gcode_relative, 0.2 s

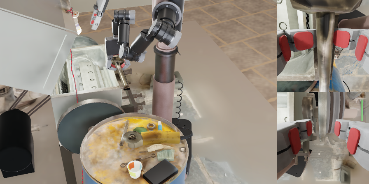R 570 -324 175, 38 14 -92, 35 -94 0, 62. L 302 134 93, 2 -6 -100, -93 -36 1, 0. Base. Head 14 58. Camera -60 1996 1378, 10 -79 -61, -99 -12 0

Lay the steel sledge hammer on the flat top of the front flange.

T1 G91 G1 X0.0 Y0.0 Z0.0 A0.0 B0.0 C0.0 S62.3
T2 G91 G1 X-0.2 Y-0.4 Z-4.8 A-0.1 B0.0 C-0.4 S13.6
